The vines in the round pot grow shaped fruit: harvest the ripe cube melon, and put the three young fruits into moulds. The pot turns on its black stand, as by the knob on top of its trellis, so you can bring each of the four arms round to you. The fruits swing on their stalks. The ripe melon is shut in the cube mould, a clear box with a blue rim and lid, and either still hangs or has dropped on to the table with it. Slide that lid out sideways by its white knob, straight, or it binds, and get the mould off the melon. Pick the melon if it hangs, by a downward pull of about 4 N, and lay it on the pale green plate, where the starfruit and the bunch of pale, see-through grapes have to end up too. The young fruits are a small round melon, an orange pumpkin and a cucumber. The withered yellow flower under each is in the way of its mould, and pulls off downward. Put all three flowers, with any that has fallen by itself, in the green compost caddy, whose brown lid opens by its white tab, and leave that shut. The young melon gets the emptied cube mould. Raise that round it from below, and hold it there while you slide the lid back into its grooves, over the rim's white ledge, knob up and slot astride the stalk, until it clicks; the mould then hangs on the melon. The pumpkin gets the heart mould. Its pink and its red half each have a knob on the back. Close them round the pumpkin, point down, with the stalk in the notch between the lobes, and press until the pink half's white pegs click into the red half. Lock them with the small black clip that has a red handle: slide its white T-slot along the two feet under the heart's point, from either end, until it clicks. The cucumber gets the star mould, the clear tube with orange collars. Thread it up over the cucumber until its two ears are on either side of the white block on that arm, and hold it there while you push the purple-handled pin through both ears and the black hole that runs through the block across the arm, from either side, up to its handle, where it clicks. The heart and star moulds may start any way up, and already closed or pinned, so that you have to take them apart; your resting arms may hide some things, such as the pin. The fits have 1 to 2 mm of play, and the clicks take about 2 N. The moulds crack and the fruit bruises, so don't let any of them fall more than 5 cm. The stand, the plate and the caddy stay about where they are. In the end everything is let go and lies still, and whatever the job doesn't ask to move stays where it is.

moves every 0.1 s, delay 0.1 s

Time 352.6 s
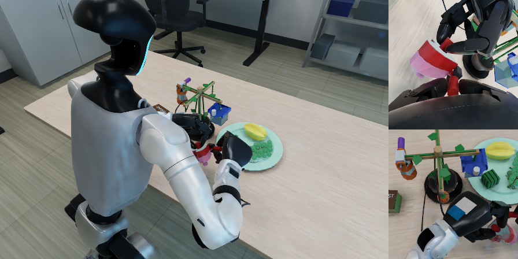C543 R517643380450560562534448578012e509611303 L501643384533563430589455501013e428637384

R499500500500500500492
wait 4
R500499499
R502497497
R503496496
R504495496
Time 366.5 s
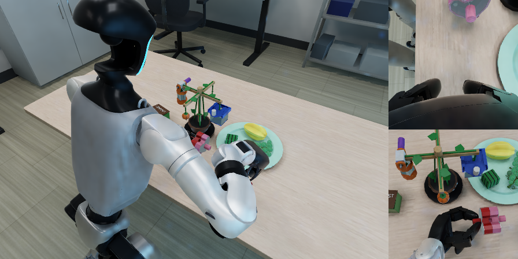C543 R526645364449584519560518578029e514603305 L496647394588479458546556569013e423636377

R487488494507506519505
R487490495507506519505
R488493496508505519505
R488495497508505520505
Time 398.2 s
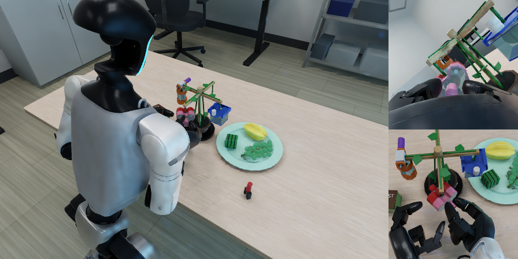C543 R492641410502484599572569510027e479636332 L477644416599499516484499599061e410632374

R501500500500500500505
R501500500500500500505
R501500500500500500505
R500500500500500500505
hold
R500501494
R500502488
R505503475501502497500
R510502468502504494500
R509500473503504494500
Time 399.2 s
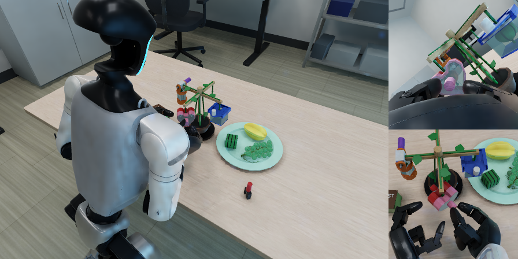C543 R493643404503485599572568508028e479635327 L477644416599499516484499599061e410632374

R512493474504504490500
R515491471505505486500
R514491474504505487500
R513488476505503485500
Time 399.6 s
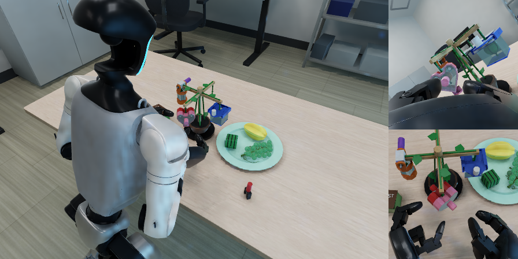C543 R497642394506481598580559506028e479631315 L477644416599499516484499599061e410632374

R512484474504501481500
R513484474503498478500
R514482479504496478500
R515484485503493478505
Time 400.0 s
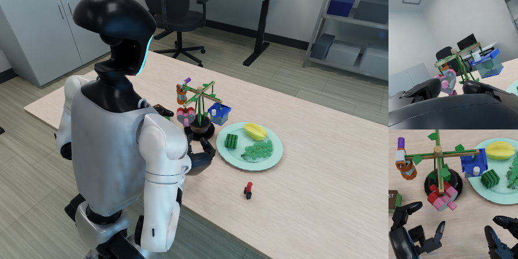C543 R501638386501476597591541509028e480626306 L477644416599499516484499599061e410632374

R514487487501492478505
R514489490500491478505
R514491490499491479500
R516495491497491480500
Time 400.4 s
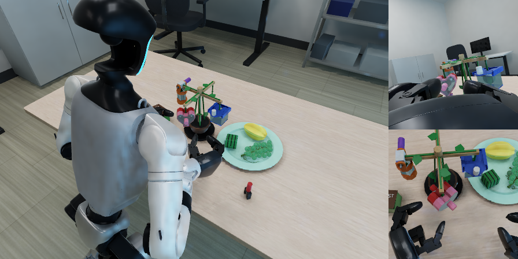C543 R505633382484476596596518521028e486621301 L477644416599499516484499599061e410632374

R517497491495491480500
R519498491494490480500
R521498491493490480500
R524499490492490480500
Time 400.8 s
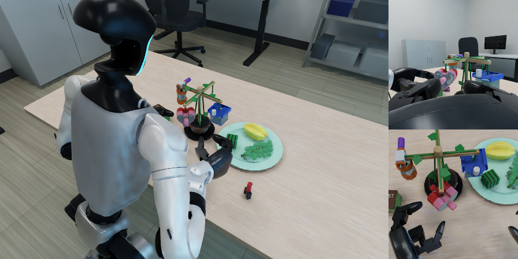C543 R510632380467486593594498533029e493616298 L477644416599499516484499599061e410632374

R525499489491491481500
R528500488490491481500
R529500487490492482500
R532500486489492482500
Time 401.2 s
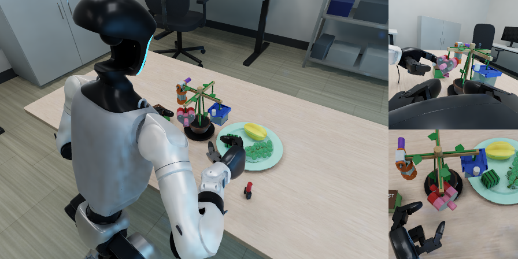C543 R516632376453505588587483547029e500609297 L477644416599499516484499599061e410632374

R533501485488493482500
R535502484487493482500
R537504482486494483500
R539509481484494484500
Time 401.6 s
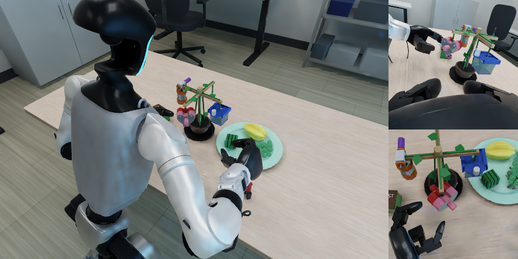C543 R525634372446525580577477559029e505603297 L477644416599499516484499599061e410632374

R540513480483495484500
R537520479482495487500
R535523480482494488500
R525517485487496492500
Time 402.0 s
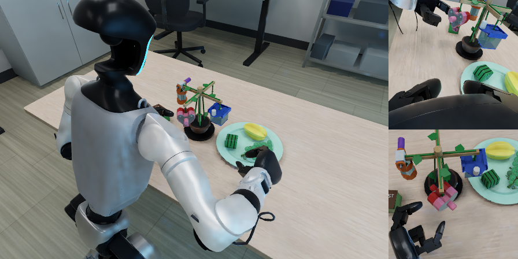C543 R535640366445548568569480570029e509600299 L477644416599499516484499599061e410632374

R520519485487497494500
R517518485488497495500
R519518486487496495500
R516511488491498496500
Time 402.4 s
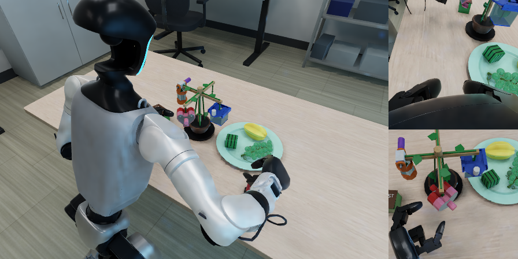C543 R540647361443559557564488576029e512601301 L477644416599499516484499599061e410632374

R514508489492499497500
R512506490493499497500
R513506491493499497500
R512504491494499497500
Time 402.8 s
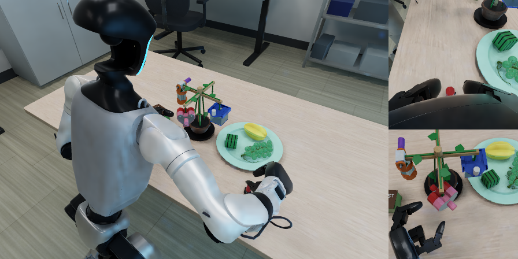C543 R541652358441564550561495579029e513602303 L477644416599499516484499599061e410632374

R512503492494499497500
R512502493495499497500
R513501493495500496500
R513501493495500497500
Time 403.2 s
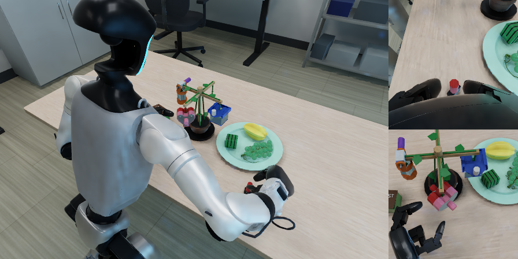C543 R542655357440567544559500581029e514603304 L477644416599499516484499599061e410632374

R511499495497500497500
R512497496498501497500
R510496497500501497500
R510495498500502497500
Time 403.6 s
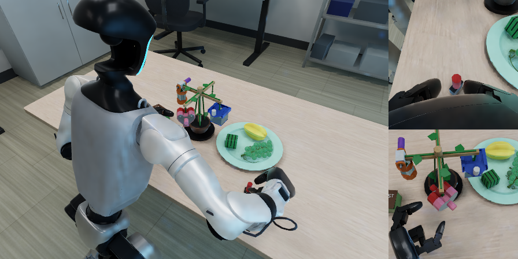C543 R543656355439568541558503581029e515603305 L477644416599499516484499599061e410632374

R510494499500502496500
R510494499500502496500
R511494499500502496500
R511494499500502496500
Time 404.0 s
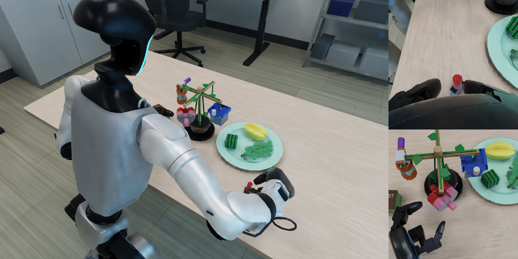C543 R542656355439568541558503582029e515603305 L477644416599499516484499599061e410632374

R511494499500502496500
R511494499500502496500
R511494498500502496500
R511494498500502496500
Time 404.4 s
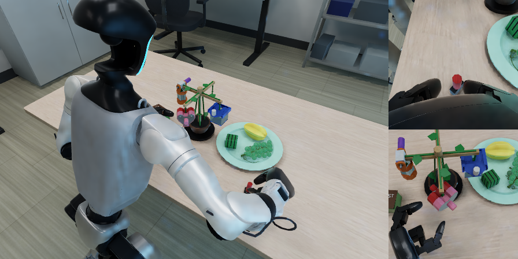C543 R542657355439568541558503581029e515603305 L477644416599499516484499599061e410632374

R511494498500501497500
R511494499500501497500
R511494498500502497500
R510494498500502496500
R510494498500502496500
R511494499500502496500
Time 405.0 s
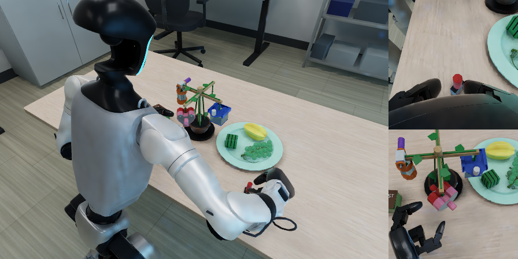C543 R542657355439568540558503582029e515603305 L477644416599499516484499599061e410632374

R512493499500502496500
R512493499500502496500
R512493499501501496500
R511493499501501496500
R511493499501502496500
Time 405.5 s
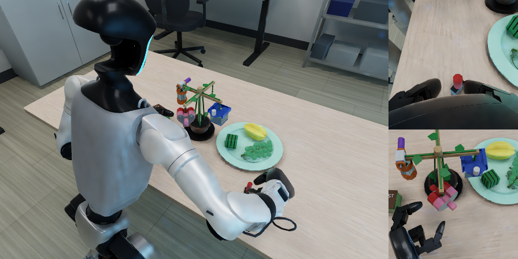C543 R542657355439568541558503581029e515603305 L477644416599499516484499599061e410632374

R510494499500502497500
R511494499500502497500
R512494499500502496500
R511494499500502496500
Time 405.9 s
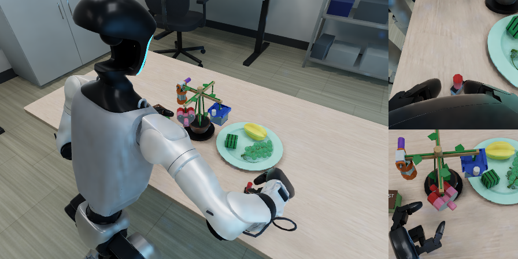C543 R542657355439568541558503582029e515603305 L477644416599499516484499599061e410632374

R511494499500502496500
R511494499500502497500
R511494499500502497500
R511494499500502497500
R511494498500502496500
R511494499500501496500
R511494499500501496500
R511494499500502496500
R511494498500502497500
R511494498500502497500
R511494498500502497500
R510494499500501496500
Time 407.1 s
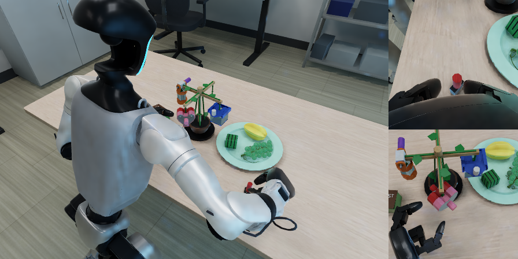C543 R543657355439568540558503581029e515603305 L477644416599499516484499599061e410632374

R510494499500501496500
R510494499500501496500
R511494499501502497500
R510494499501502497500
R509494499501502497500
R508495500501501497500
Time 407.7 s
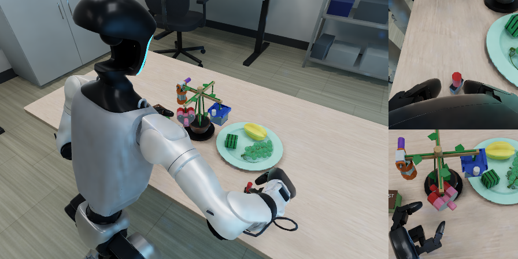C543 R543656355440569541558503581029e515603305 L477644416599499516484499599061e410632374

R508495500
R508496499
R507496499
R507496500
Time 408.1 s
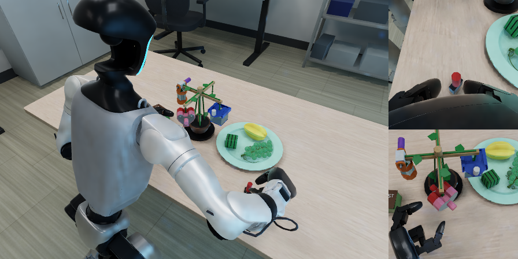C543 R543656355440569541558502581029e515603305 L477644416599499516484499599061e410632374

R507496500
R507496500
R507496500
R507496500
R507496500
R506496500
R504497500
R503498500
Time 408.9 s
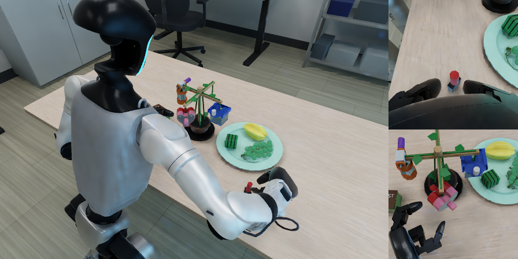C543 R544655355441569542559501581029e515603305 L477644416599499516484499599061e410632374

R502499499
R502499499
R502499499
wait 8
R495506504 L508500502500502500500
R490512507 L515500503500503500500
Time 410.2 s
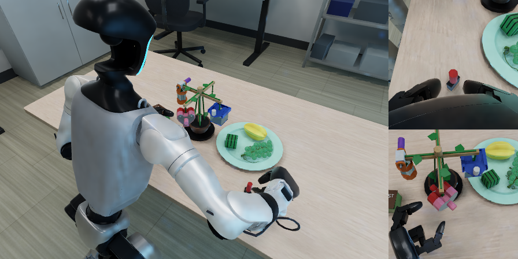C543 R545655355442570542559500581029e515603305 L478644416599499516484499599061e410632374

R490512507 L513501502499503501500
R489513506 L511502501499503501500
R490512506 L511502501499503501500
R489512507 L513500502
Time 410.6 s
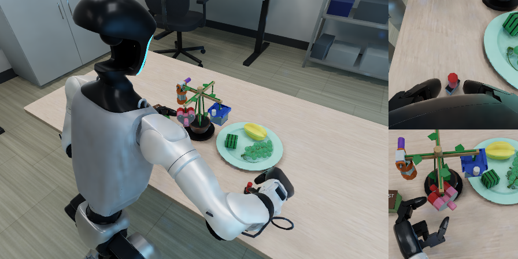C543 R543658357442570542559500581029e514605305 L482644416599500513487499599061e413633376

R491509505 L509501501499502500500
R494506503 L508501501
R496503502 L508500501500502500500
R497502502 L509500502
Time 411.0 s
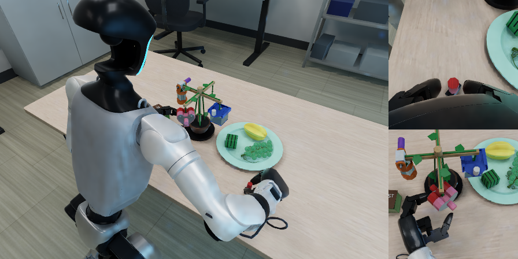C543 R541661358442570542559501581029e514606305 L485645417599500510490499599061e416634378

R498502502 L509500502500503500500
R498502502 L509500502
R498502501 L506500501
R497502500 L503500501
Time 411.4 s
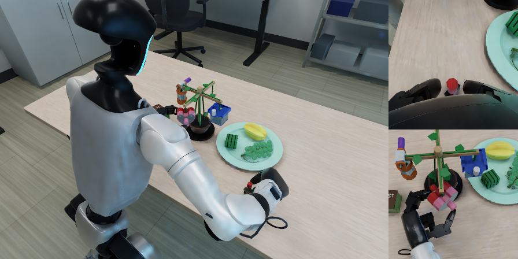C543 R541661358443570542559500581029e514607306 L488645417600500508492499600061e418635379

R497502501
R497501501
R497502501 L502499501
R497502501 L502499501
R497502501
R497502501
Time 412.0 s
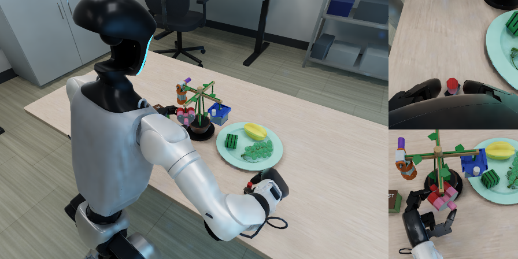C543 R541661358442570542559500581029e514607306 L488645417600500508492499600061e418635379

R497502501
R497502501
R497502501
R498501501
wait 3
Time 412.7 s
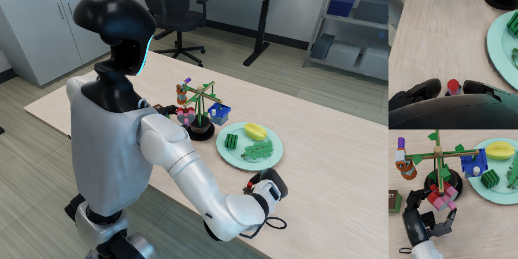C543 R540661359442570542559501581029e514607306 L488645417600500508492499600061e418635380

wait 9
R500500500500501500469 L500500500500500500460
R500500500500501500469 L500500500500500500460
R500500500500501500479 L500500500500500500460
R500500498500500500492 L500500500500500500463
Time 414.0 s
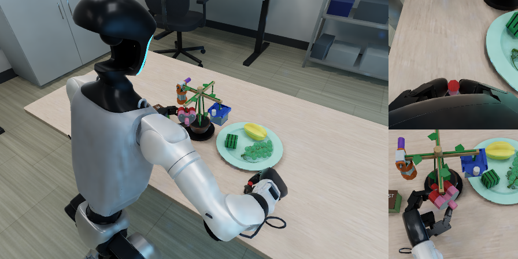C543 R540661359442570542559500580012e514607306 L488645417600500508492499600039e418635380

R500500498500500500492 L500500500500500500467
R500500498500500500492 L500500500500500500467
R500501498 L500500500500500500467
R500501498
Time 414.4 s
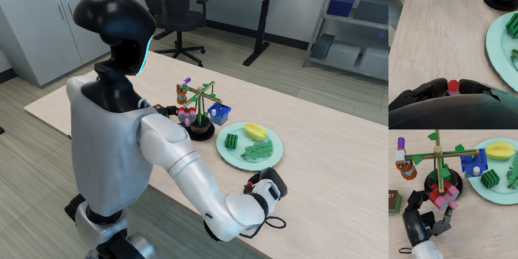C543 R540661359442570542559500581012e514606305 L488645417600500508492500600038e418635380

R500501498
R500501498
R500501498
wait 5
R501493499 L500498500
R502487499 L500497500500502499490
R499479504502504504492 L500497500500506499490
R497475511507509507492 L500496501500511498490
R493478515509512511492 L500497501500513497490
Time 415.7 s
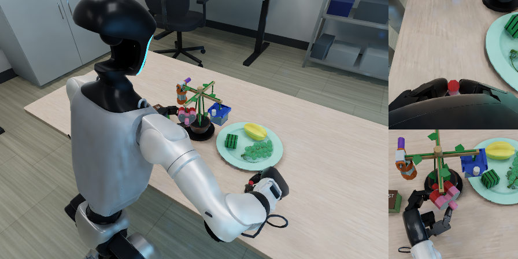C543 R540658358442569544562502579012e514604304 L489645417600500503497500600038e417635381

R493482516510513512492 L500497501500515496490
R493487515509513514492 L500497501500515496490
R491490513509513515492 L500498502500515497490
R490491511508513516492 L500498502499515496490
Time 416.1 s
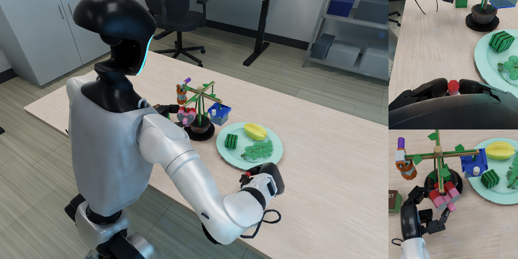C543 R537653362441555559573504569012e512603302 L489644417599497485515500599038e414634386

R489492510508512516492 L500498503499515496490
R488492511507512517492 L500498503500515496490
R486492510507511517492 L500498503500515497490
R484492510507510518492 L499498503500512497490
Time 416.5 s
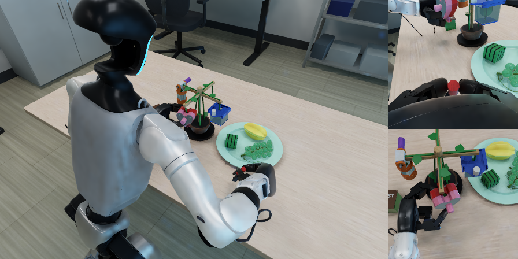C543 R534650365442538572580514558012e510604301 L489644417594494466534500594038e412633391

R483492509507509519492 L499498504500509498490
R483492509506508520492 L499497504500504498490
R482492509506507520492 L499497504
R481493510506506520492 L499497504
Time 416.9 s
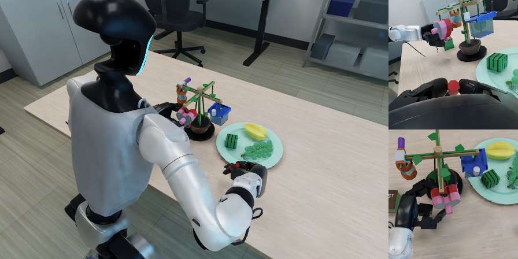C543 R528648368444520581582528550012e509606301 L489644417590492456544500590038e411632394

R481494510506505521492 L499498504
R482494511506504521492 L499498504
R482494513507504521492 L499498504
R482495515507503522492 L499498504
